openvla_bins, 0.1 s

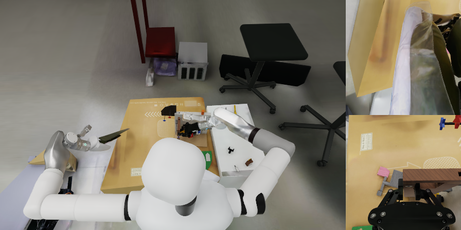R 44 100 1235, -79 31 53, 6 -82 56, 18. L -390 210 1240, 48 31 82, 82 -48 -30, 70. Camera 1250, -1 -56 -83

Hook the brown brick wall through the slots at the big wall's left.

128 127 128 128 128 128 0 128 128 128 128 128 128 255
